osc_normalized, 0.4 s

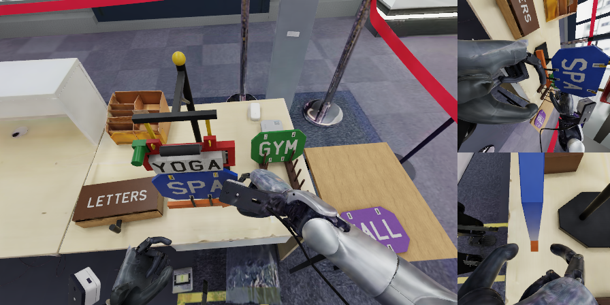R 434 -55 148, -1 59 -81, 100 0 -1, 41, tips 72 92 130, 61 145 131, 38 110 68, 21 117 74, -1 120 70. L 299 97 196, 25 -94 23, -95 -20 22, 41, tips 54 -94 137, 44 -151 138, 17 -115 74, -1 -124 83, -22 -128 77. Camera 227 -36 638, 58 0 -82, -4 -100 -3

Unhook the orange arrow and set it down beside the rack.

[0.000, 0.018, -0.007, -0.007, -0.001, 0.010, 0.23, 0.000, 0.000, 0.000, 0.000, 0.000, 0.000, 0.000, 0.000, 0.000, 0.000, 0.000, 0.000, 0.000, 0.000, 0.000, 0.000, 0.000, 0.000, 0.000, 0.000, 0.000, 0.23, 0.000, 0.000, 0.000, 0.000, 0.000, 0.000, 0.000, 0.000, 0.000, 0.000, 0.000, 0.000, 0.000, 0.000, 0.000]
